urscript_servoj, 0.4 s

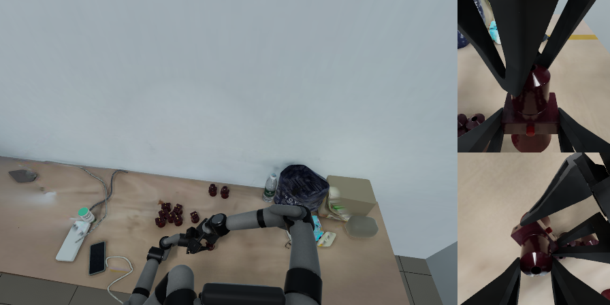R joints -79 7 -92 -101 -1 33 -60, 323 121 157, 2 1 -100, 60 80 2, 28. L joints 29 49 11 -118 27 -11 -82, 319 136 111, 1 -98 -22, -100 -1 0, 47. Camera -123 33 1240, 67 2 -74, 4 -100 1
servoj([-1.3719, 0.1251, -1.6139, -1.7654, -0.0246, 0.5843, -1.0521]) # right
rq_move(176) # right
servoj([0.5123, 0.8503, 0.2000, -2.0677, 0.4642, -0.1939, -1.4364]) # left
rq_move(122) # left

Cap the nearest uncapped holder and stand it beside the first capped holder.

servoj([-1.3459, 0.1272, -1.6078, -1.7708, -0.0078, 0.6261, -1.0435]) # right
rq_move(255) # right
servoj([0.5148, 0.8456, 0.1939, -2.0594, 0.4595, -0.2048, -1.4415]) # left
rq_move(248) # left
